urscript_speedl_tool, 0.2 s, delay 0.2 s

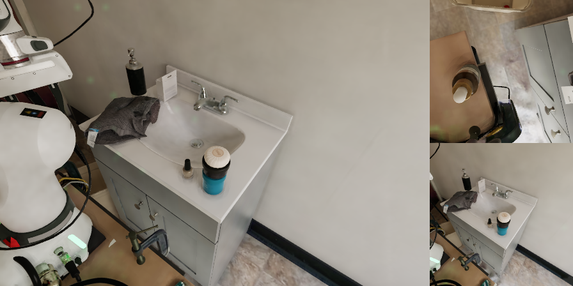R -431 415 507, 16 98 -14, 77 -3 64, 65. Camera 548, 5 69 72, 100 -7 0

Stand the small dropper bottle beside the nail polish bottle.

speedl(in_tool([0.024, -0.069, 0.018, 0.01, -0.02, -0.15]), a=5)
rq_move(51)
